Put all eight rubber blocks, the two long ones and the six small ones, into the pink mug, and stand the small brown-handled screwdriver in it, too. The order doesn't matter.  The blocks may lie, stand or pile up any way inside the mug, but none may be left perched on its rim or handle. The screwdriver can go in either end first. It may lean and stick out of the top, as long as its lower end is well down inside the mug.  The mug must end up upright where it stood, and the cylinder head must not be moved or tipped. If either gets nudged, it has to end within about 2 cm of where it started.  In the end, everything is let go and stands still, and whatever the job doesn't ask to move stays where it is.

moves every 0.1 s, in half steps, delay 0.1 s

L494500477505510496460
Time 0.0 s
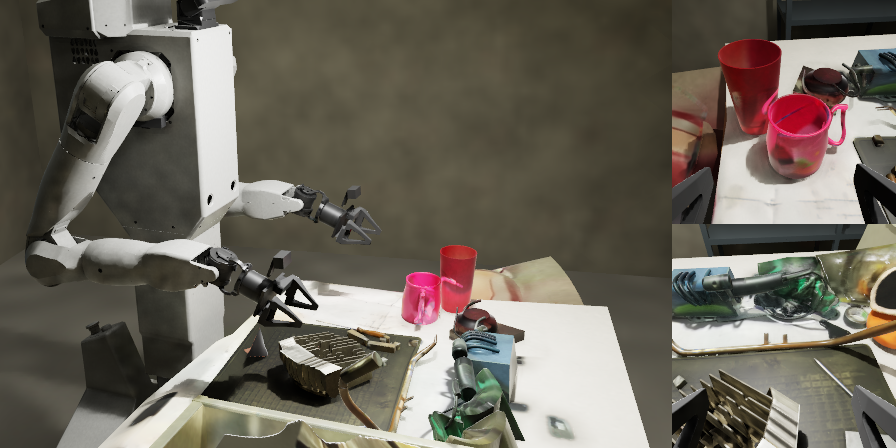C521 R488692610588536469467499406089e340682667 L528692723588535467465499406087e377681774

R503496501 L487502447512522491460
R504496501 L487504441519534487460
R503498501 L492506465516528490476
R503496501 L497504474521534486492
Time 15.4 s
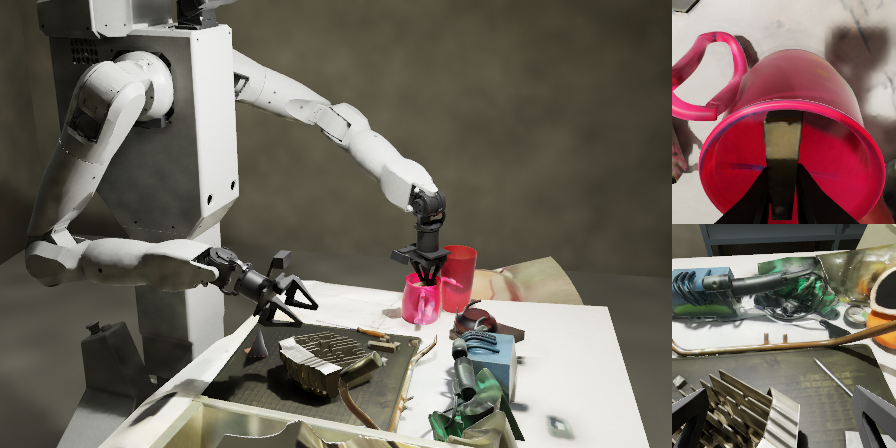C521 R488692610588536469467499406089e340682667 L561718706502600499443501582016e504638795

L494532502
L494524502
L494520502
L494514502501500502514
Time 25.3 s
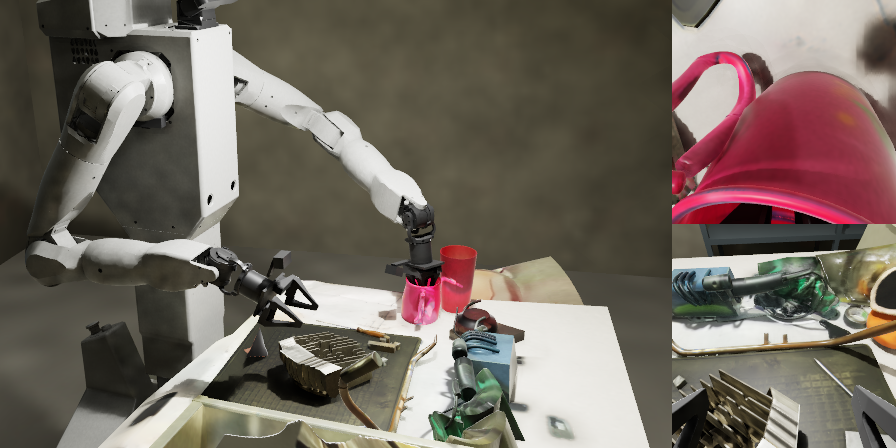C521 R488692610588536469467499406089e340682667 L559727703510598484444519581013e497644799

L514488497
L512488498
L512488498
L512486498
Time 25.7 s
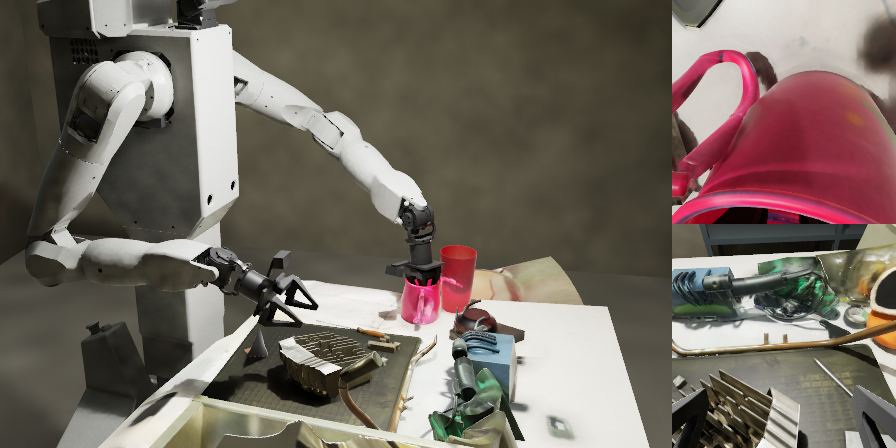C521 R488692610588536469467499406089e340682667 L560727703511598484444519581017e497644799

L510488498
L508492499
L504494501
L502496499
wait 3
L498464505
L493428511
L484398502500504500500
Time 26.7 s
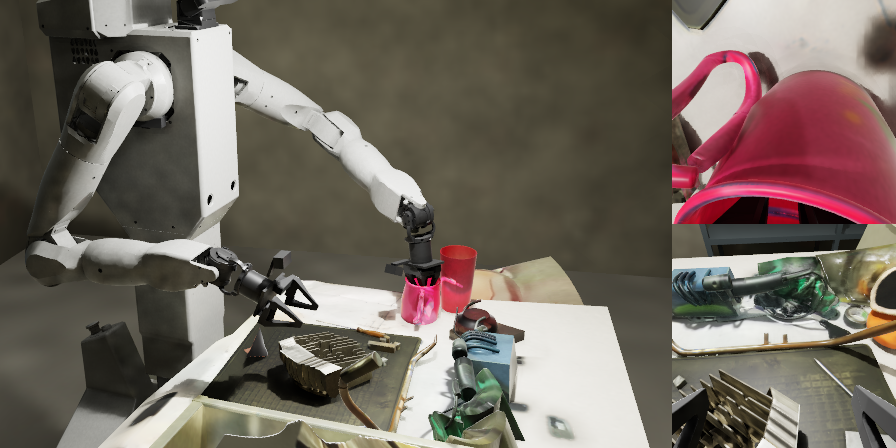C521 R488692610588536469467499406089e340682667 L559724702511598484445519581017e497643800

L481386494501506497500
L451422447507530491516
L424462406512554487516
L407506372517572488512
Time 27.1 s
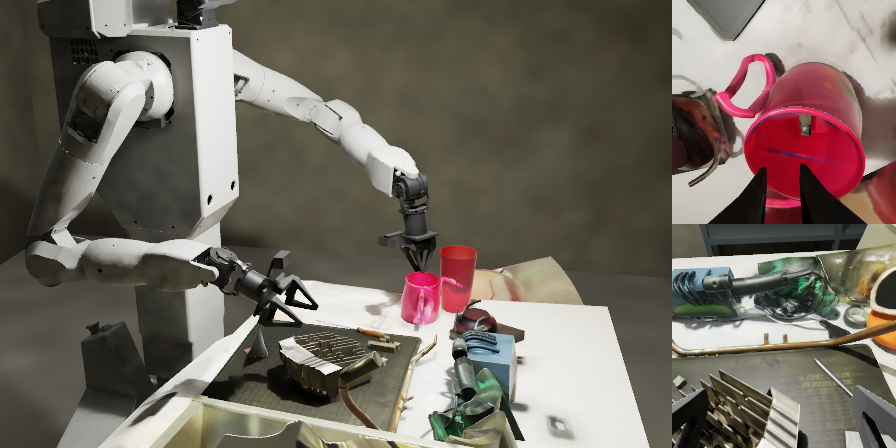C521 R488692610588536469467499406089e340682667 L556707702513598486451519585021e499637804

L400528358516576490500e523540394
L416544367516574486500e516544390
L424556377516572486500
L436564406514554491500
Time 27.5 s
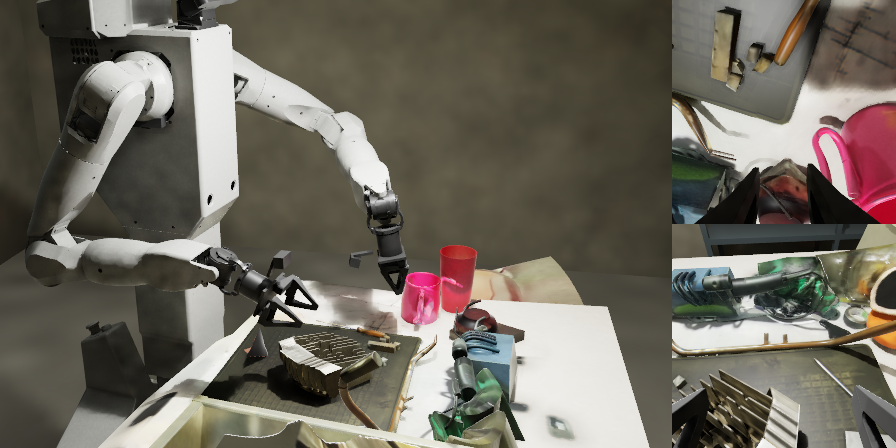C521 R488692610588536469467499406089e340682667 L538712675519598491507507599029e504643785

L451556424509536495500
L472544446503518497500
L486542467502506499500
L487538481
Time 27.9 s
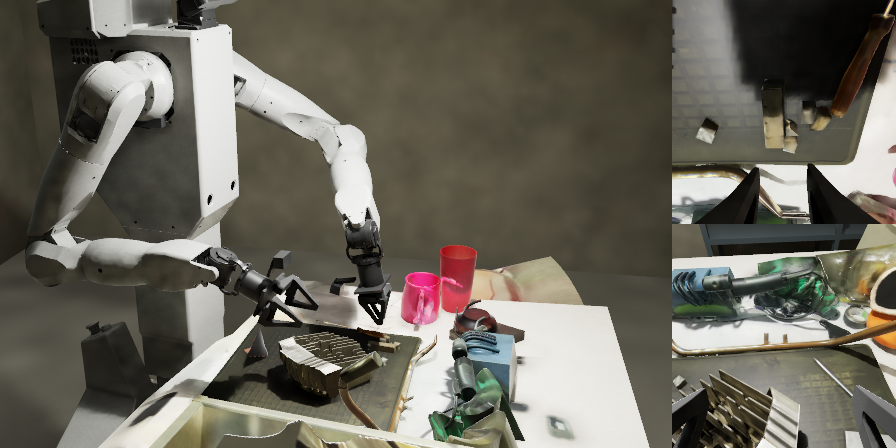C521 R488692610588536469467499406089e340682667 L529722662520598493530501595029e504647772

L491534488
L489532498
L489528500
L493520498
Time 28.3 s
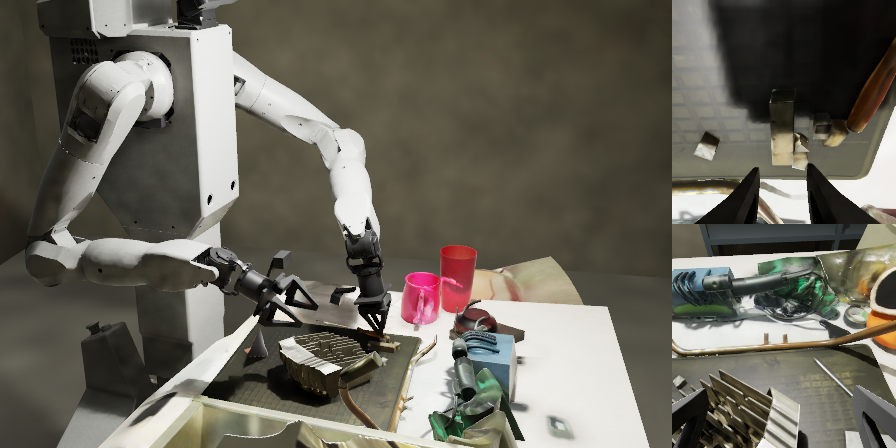C521 R488692610588536469467499406089e340682667 L528728660520598493530500595029e503649768

L496516499
L496514499
L494512500
L494510500
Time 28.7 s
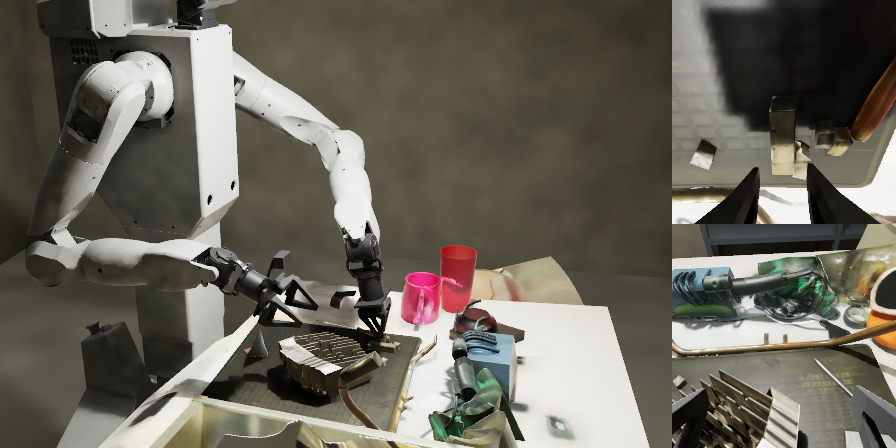C521 R488692610588536469467499406089e340682667 L529730660521598493530500595029e503650768

L493508498
L495506498
L494504500
L494504500
L496504499
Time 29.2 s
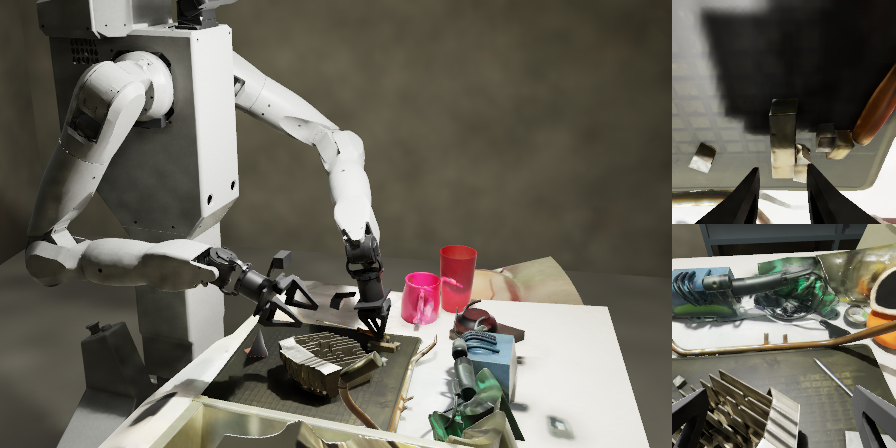C521 R488692610588536469467499406089e340682667 L529731660520598493530500595029e503650768

hold
hold
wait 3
L500508500500502500500
L500518500
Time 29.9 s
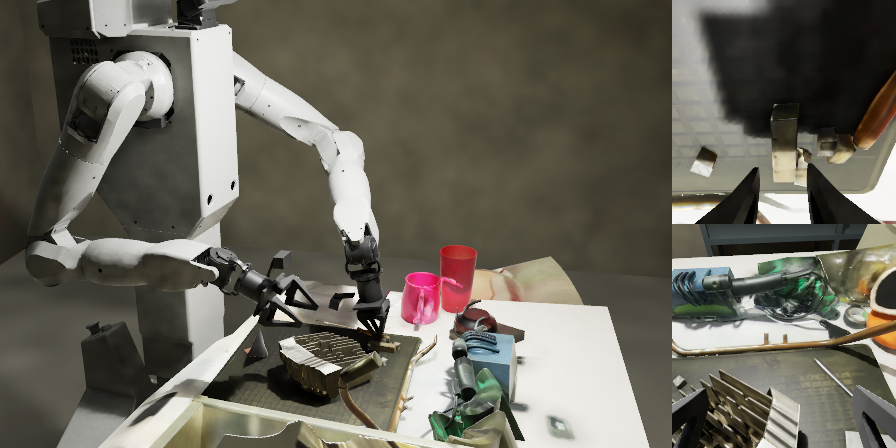C521 R488692610588536469467499406089e340682667 L528731660520598493530501595029e503651768

L498526501502504499500
L496528499
L495524498
L499520498500502500500
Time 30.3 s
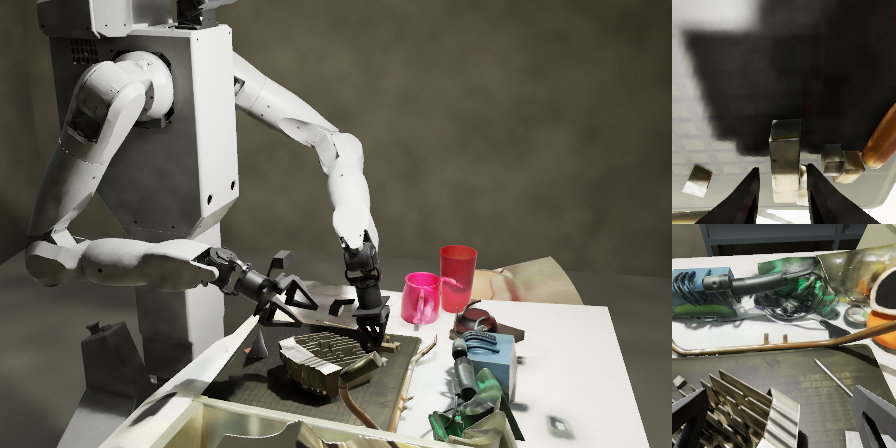C521 R488692610588536469467499406089e340682667 L528735660521598493531500595029e502652767

L500514500
L501512502
L500508500
L500506500
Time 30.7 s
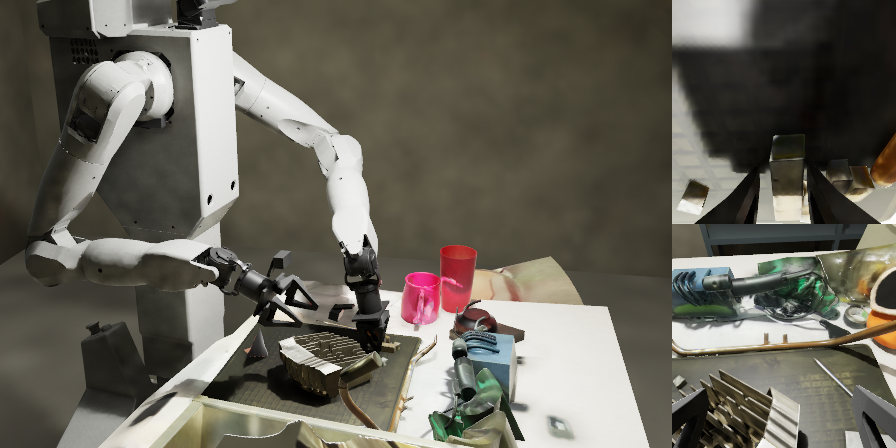C521 R488692610588536469467499406089e340682667 L528738659520598493532500595029e501653766

L500504500500500500471
L501502502500500500471
L501502502500500500481
L500502500500502500485e492508503
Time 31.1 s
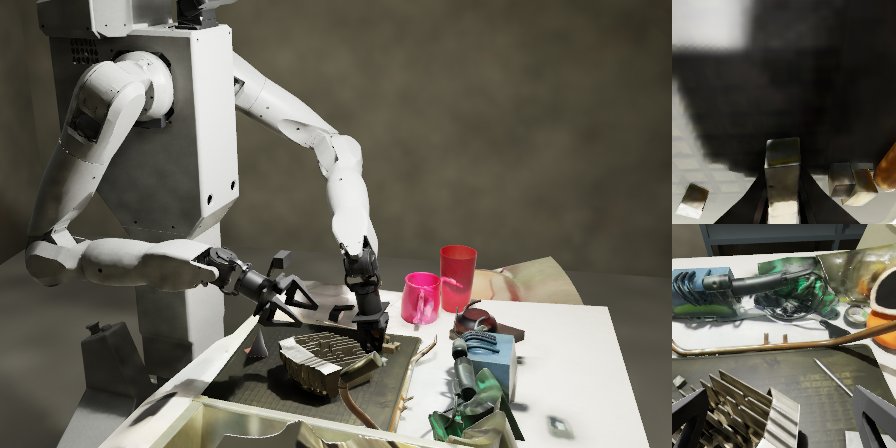C521 R488692610588536469467499406089e340682667 L528739659521598493532500595017e501653766

L501502502500500500485e492508503
L497504503500500500485
hold
hold
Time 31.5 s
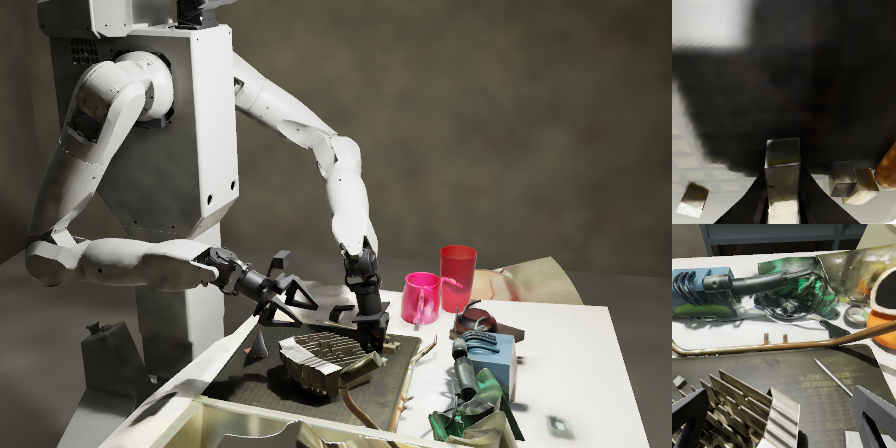C521 R488692610588536469467499406089e340682667 L528739659521597492533500595017e500654766

L504494505
L510486509
L510456511
L513428512
L531398533499478503490
L556374550496456506490
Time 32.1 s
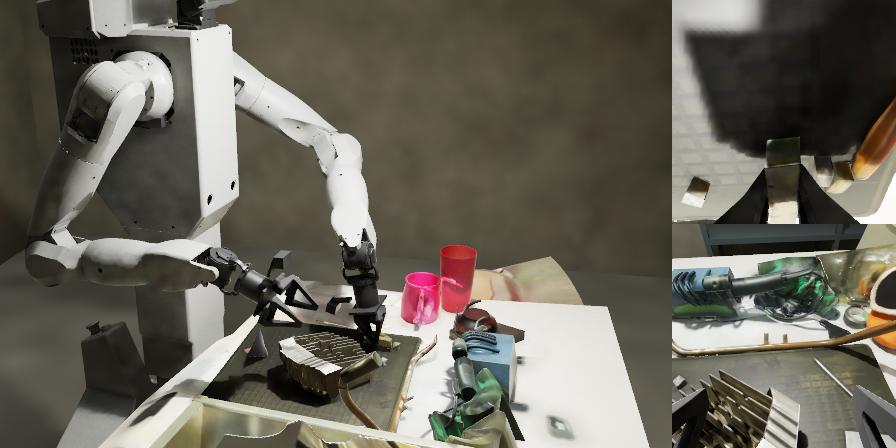C521 R488692610588536469467499406089e340682667 L526735662518598493533500594017e501652769

L574384582497438510490
L577404602498430513490
L578426614499426515490
L576434617499426515490
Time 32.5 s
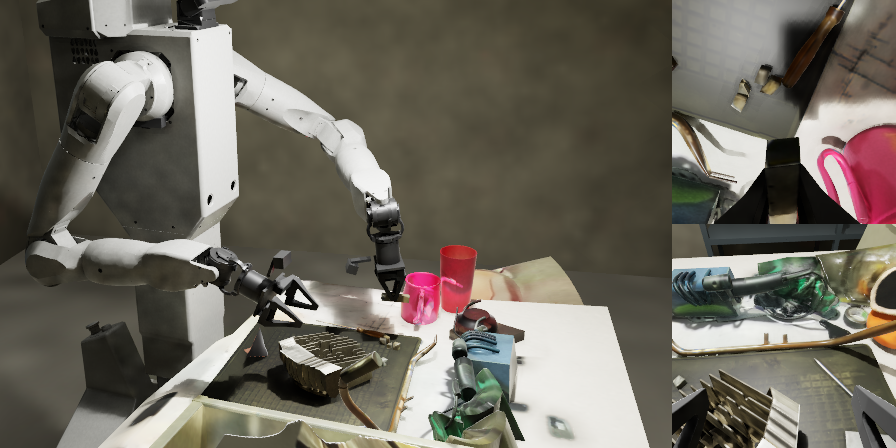C521 R488692610588536469467499406089e340682667 L538711676511599497489504599017e504645781

L572450612500436513490
L563464605500444513490
L553482587501464508490
L544494575501480504490
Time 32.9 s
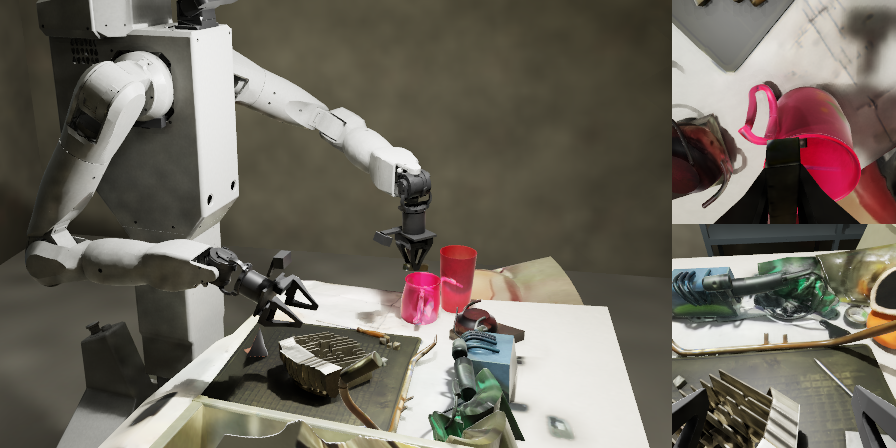C521 R488692610588536469467499406089e340682667 L552701696502600499449502586017e503640793

L534504554500492500490
L525512540
L514518521e502490510
L505520507e503492503
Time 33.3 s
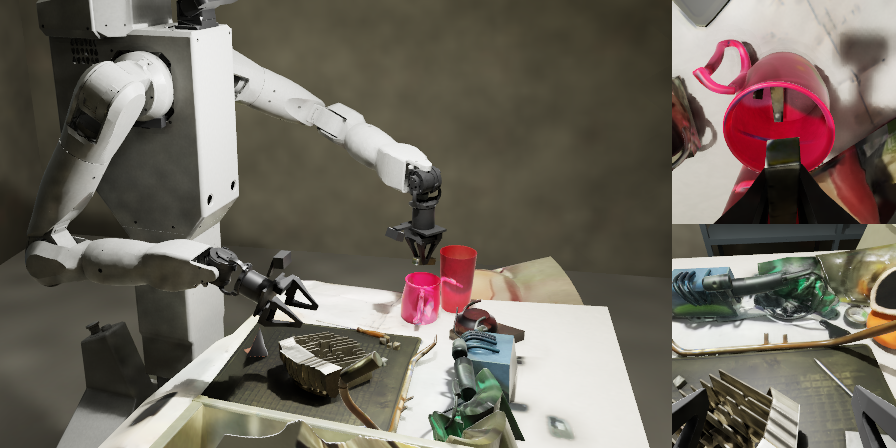C521 R488692610588536469467499406089e340682667 L557704706501600500443501582017e501639799

L500516500
L509504495
L509500495
L504502494
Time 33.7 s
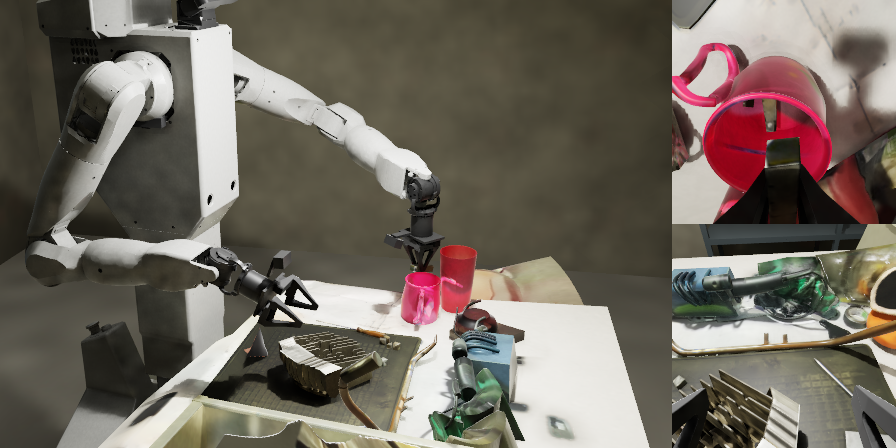C521 R488692610588536469467499406089e340682667 L556708707500600500444500583017e501639799

L504500494
L507500495
L507496495
L506494498
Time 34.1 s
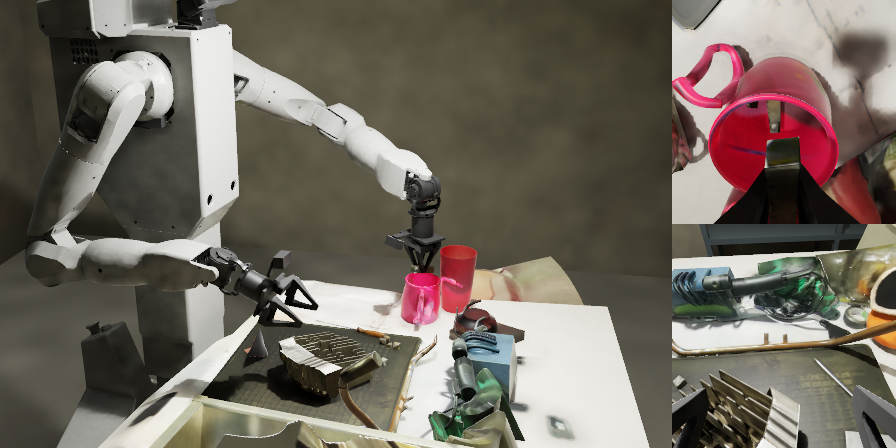C521 R488692610588536469467499406089e340682667 L556709706500600500443500582017e501639799

L506494498
L506494498
L506494500
L504496499
L504496499
L502498499
hold
Le506492500
Le506492500
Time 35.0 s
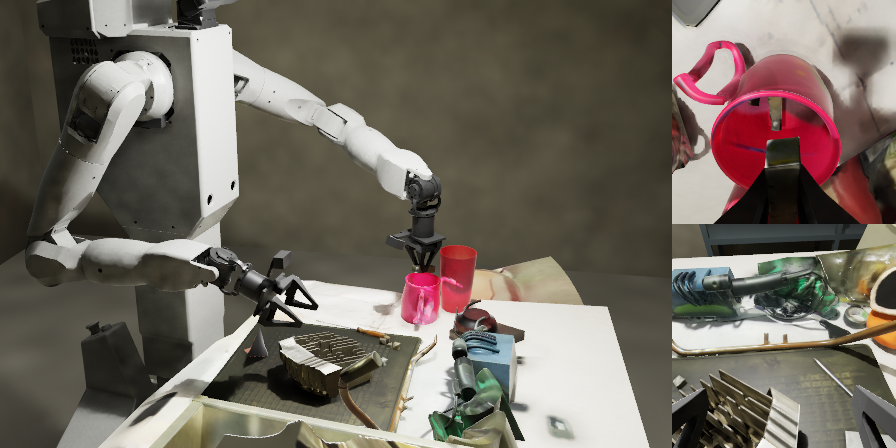C521 R488692610588536469467499406089e340682667 L557708706501600500443501582017e501639798

hold
L504494499
hold
hold
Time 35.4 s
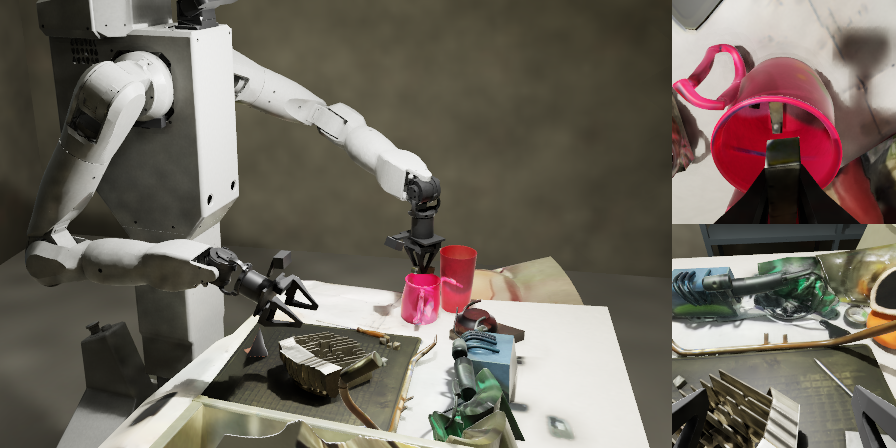C521 R488692610588536469467499406089e340682667 L557709706501600500444501583017e502638798

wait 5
L497510492
L495522487
L497536491
L495544491
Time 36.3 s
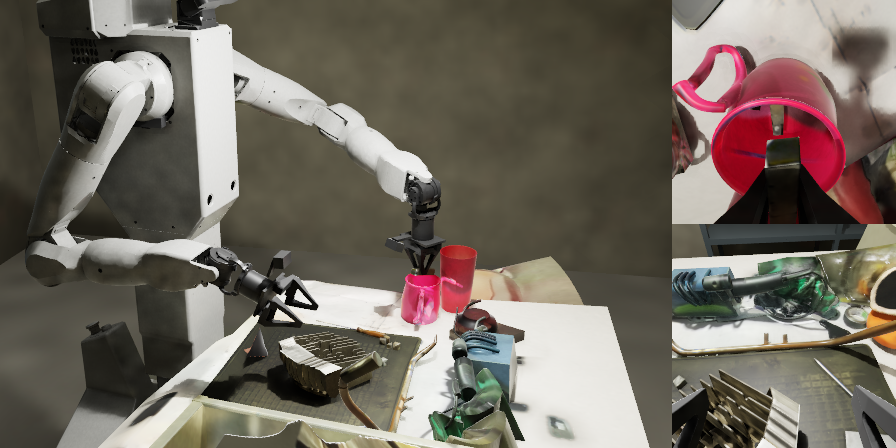C521 R488692610588536469467499406089e340682667 L557710705501600500443501582017e502638798

L497548497
L494552502
L494544502
L496536499
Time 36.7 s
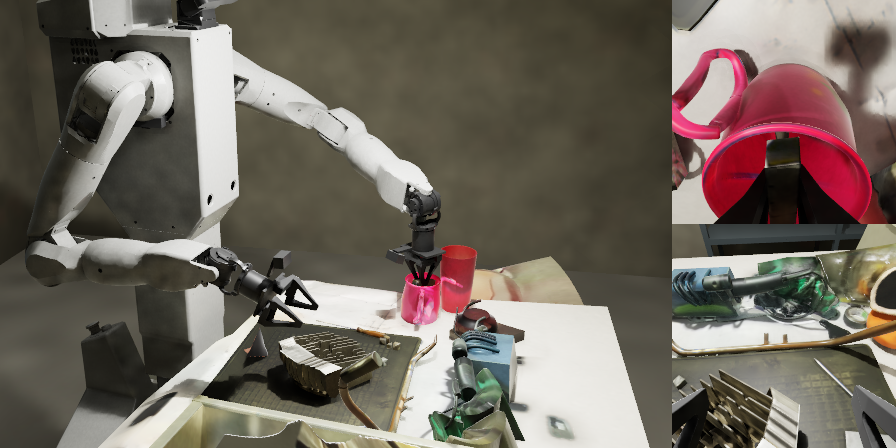C521 R488692610588536469467499406089e340682667 L557718704501600499443501582017e501641795

L497526499
L497520499
L496514501500502500514
L497510499500502500505
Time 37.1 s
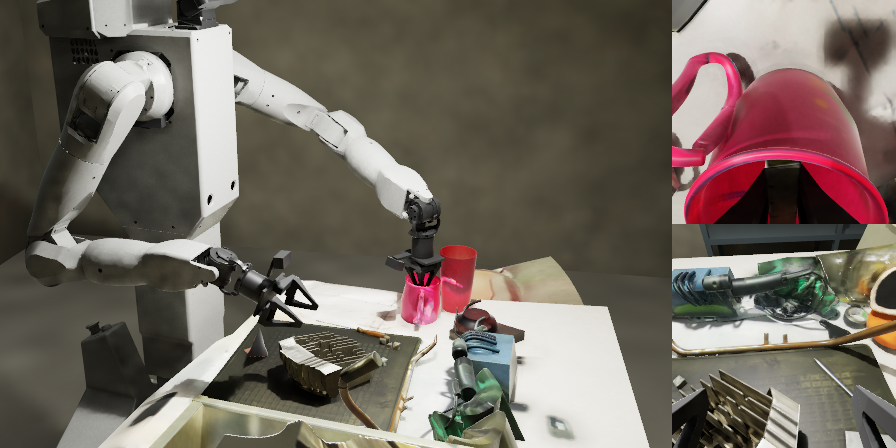C521 R488692610588536469467499406089e340682667 L557722704501600499443501582017e501643794

L498506501
L498506501
L498506501
L498506501
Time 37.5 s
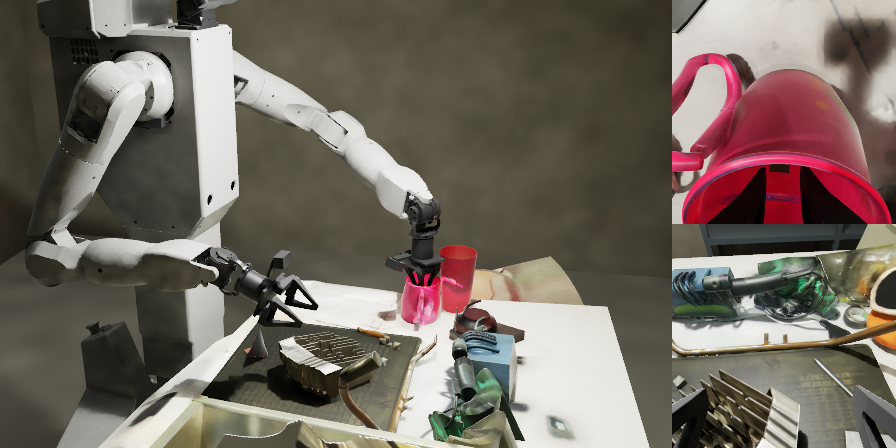C521 R488692610588536469467499406089e340682667 L557722704501600499443501582021e501643794

L497504499
hold
hold
hold
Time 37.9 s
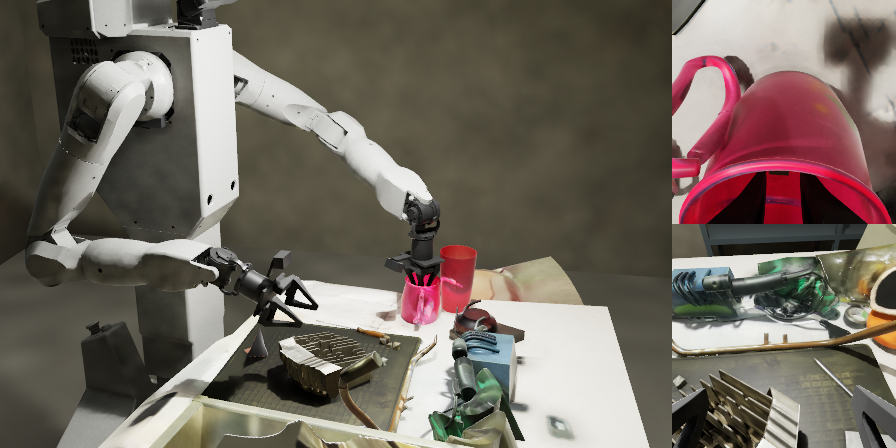C521 R488692610588536469467499406089e340682667 L557723704501600499443501582021e500643794

hold
L500466500
L500432500
L489406474
L489396451498500501500
L470420406495504504513
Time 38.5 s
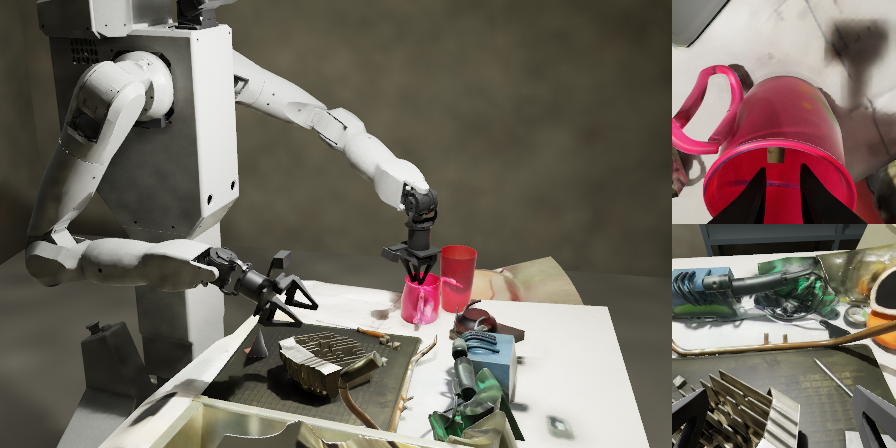C521 R488692610588536469467499406089e340682667 L554713702500600500444500583021e502641794

L449452370493508509513
L430486349490510512510
L426508348490512514500
L433530361492510513500
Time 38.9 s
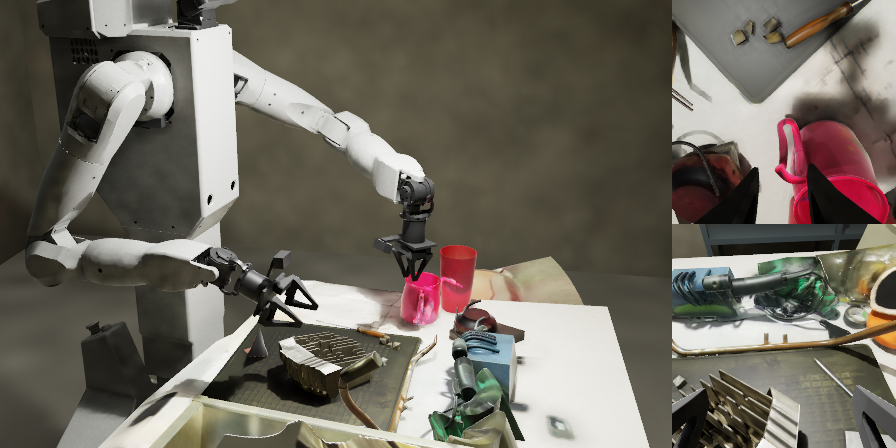C521 R488692610588536469467499406089e340682667 L546704679495600495448502585030e506642781

L437540367492508513500
L439552378495508515500
L440562388494508513500e487526398
L454562414495506510500e486522420
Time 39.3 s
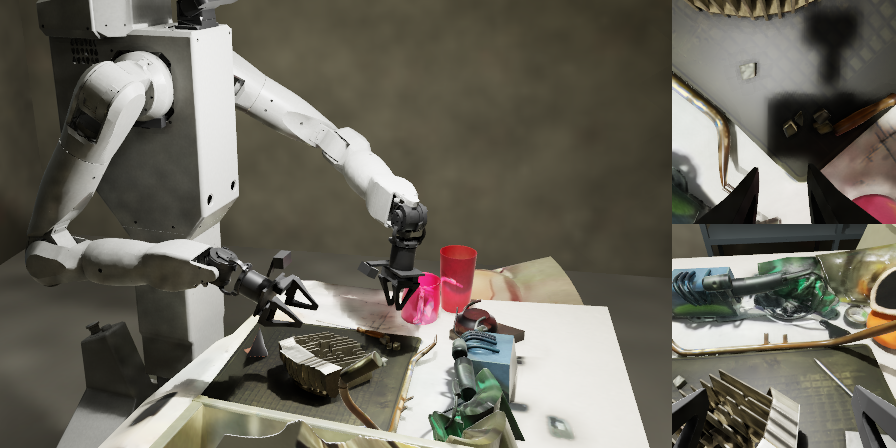C521 R488692610588536469467499406089e340682667 L535712655486599491452501588030e505648761

L467556438498504505500
L486546462
L492542477
L492538490
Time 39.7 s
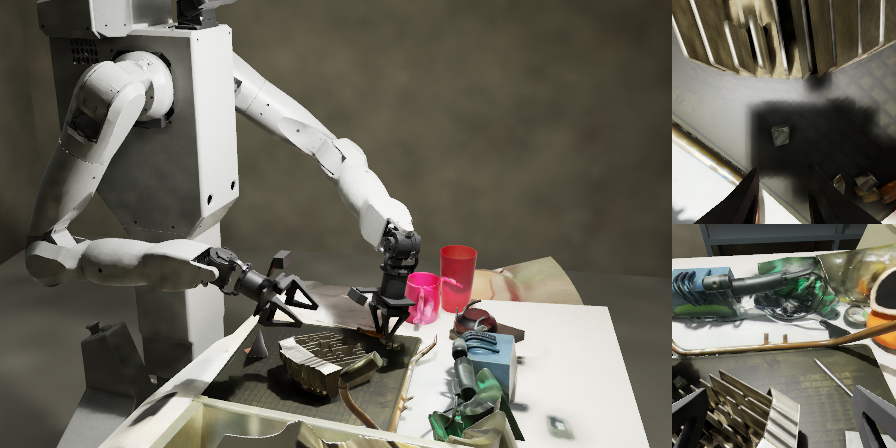C521 R488692610588536469467499406089e340682667 L529723643483598490455501589030e502652749

L496532495
L497524499
L499518498
L497514499
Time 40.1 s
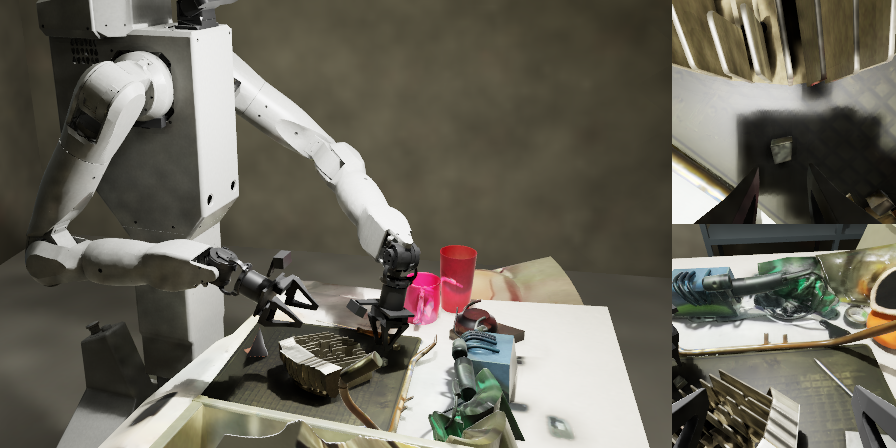C521 R488692610588536469467499406089e340682667 L529729643483598490454501589030e500654747

L500512500
L498508501
L500506500
L500504500
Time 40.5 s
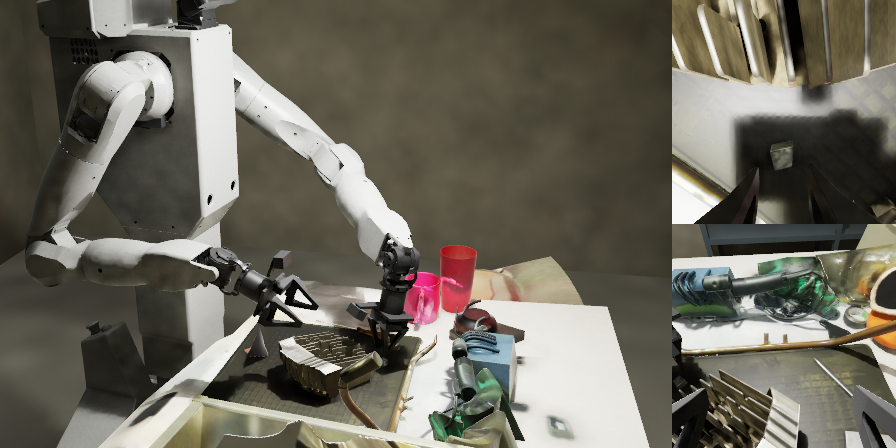C521 R488692610588536469467499406089e340682667 L529731642483598490454501589030e500655747

hold
hold
hold
L497508499
L499518498
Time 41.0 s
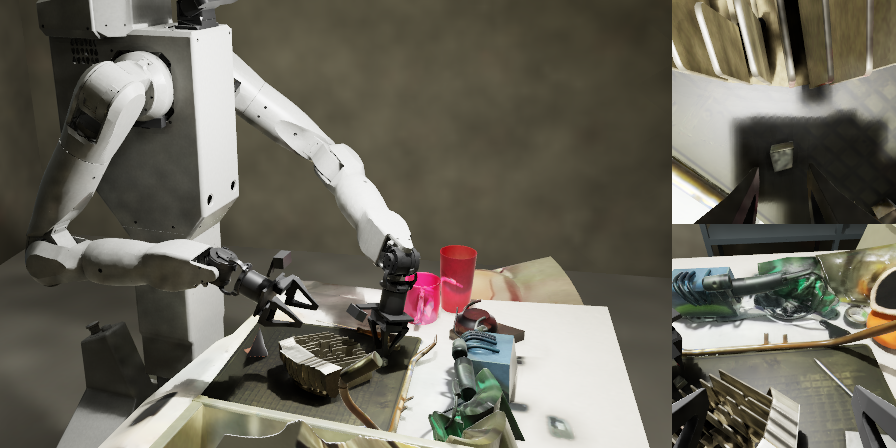C521 R488692610588536469467499406089e340682667 L529731643483598490454501589030e499655747

L498526501
L498530501
L498524501
L500520500
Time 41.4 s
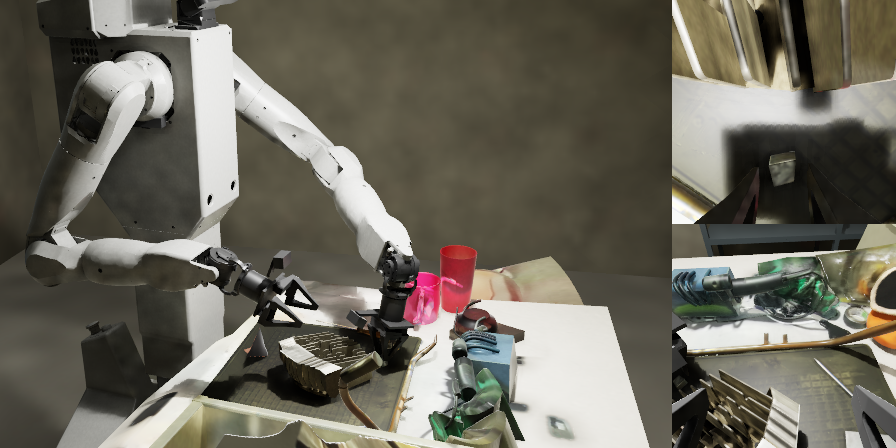C521 R488692610588536469467499406089e340682667 L529736642483598490454501589030e498656745

L500514500
L500512500
L498508501
L500506500
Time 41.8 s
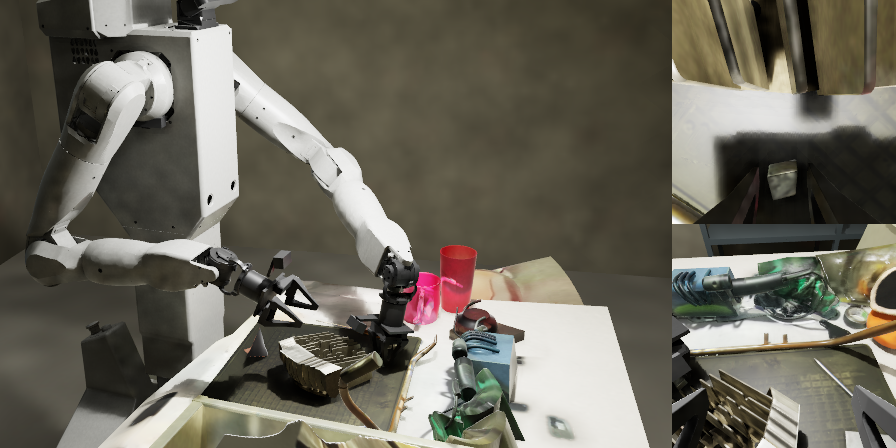C521 R488692610588536469467499406089e340682667 L529739642483598490454501589030e497657744

L500504500501500502470
L500502500500500500470
L500500500500500500481
L500500500500500500485
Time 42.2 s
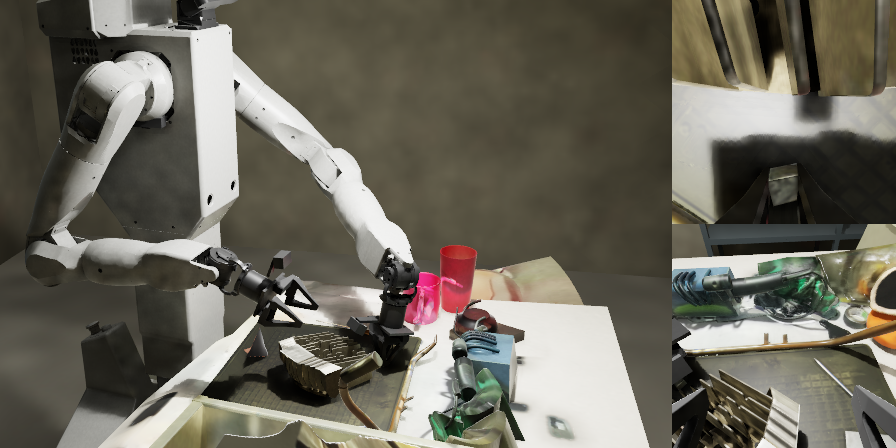C521 R488692610588536469467499406089e340682667 L529739642482598490455501589016e497657744

L501500502500500500485
L500500500500500500485
L506494506
L512486509
L514454514
L512424517
L529398551504496492490
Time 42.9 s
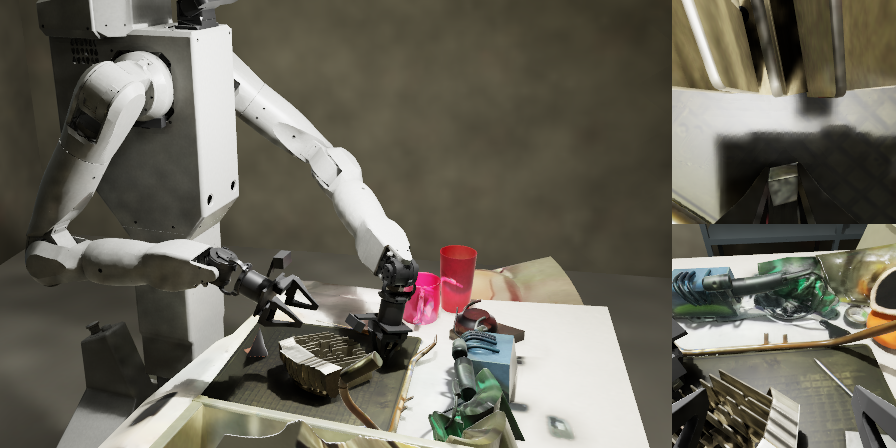C521 R488692610588536469467499406089e340682667 L527736644482598491456500590016e498656747

L550384580507494483490
L564396617513492476490
L570412636516488473490
L572430646516488473490
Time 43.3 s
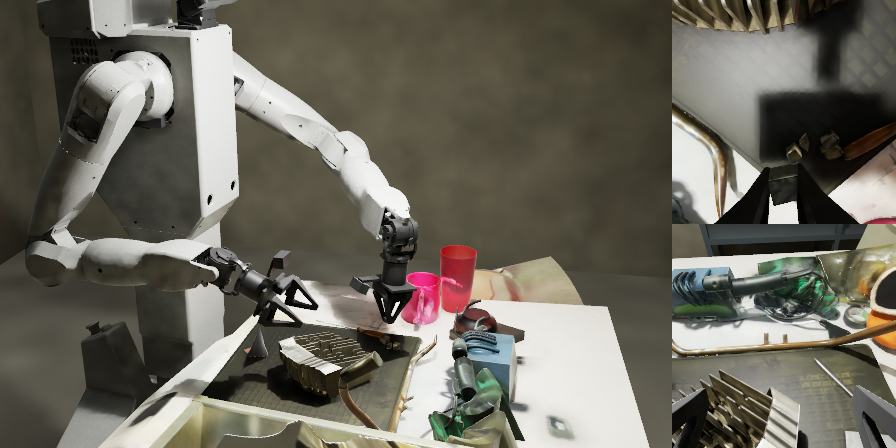C521 R488692610588536469467499406089e340682667 L534717658492600495453501588016e504648763

L569442649516490473490
L568458654518490472490
L572466657518488472490
L573492650512490481490
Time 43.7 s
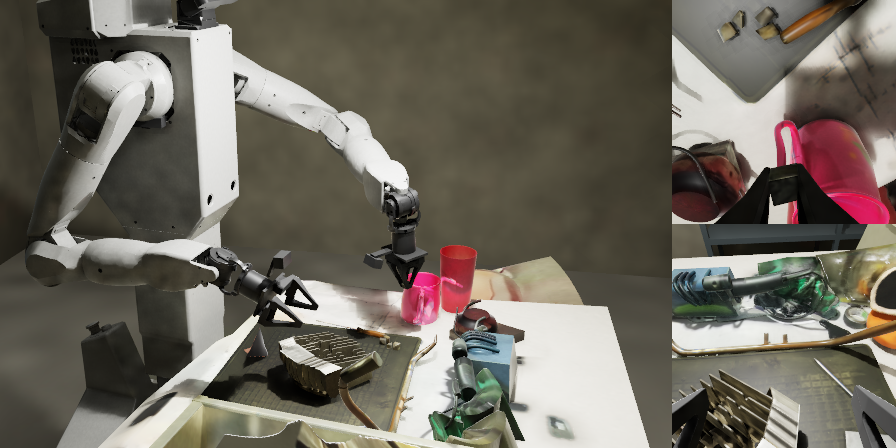C521 R488692610588536469467499406089e340682667 L547708685511599506447501585016e507640783

L570514641507494489490
L554548595502496495490
L537570557
L512576517
